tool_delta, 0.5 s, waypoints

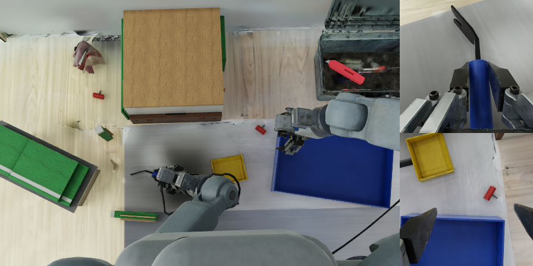R 226 1140 205, -35 94 2, 6 0 100, 84. L -146 1312 103, -68 70 23, 33 0 95, 20. Camera 1330, 0 98 18, 100 0 0

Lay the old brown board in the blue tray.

R500500500500500500501 L549553429471445485480
